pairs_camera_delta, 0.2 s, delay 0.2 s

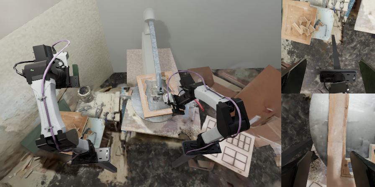R 185 97 1012, -65 49 59, -21 -85 48, 65. L -338 -37 797, -1 0 100, 100 -6 1, 87. Camera 993, -1 -48 -87

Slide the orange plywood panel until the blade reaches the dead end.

R: position x=+3 y=-6 z=+6 rotation rx=-0.4 ry=+0.7 rz=+0.7 grip=+1 | L: position x=+0 y=+0 z=+0
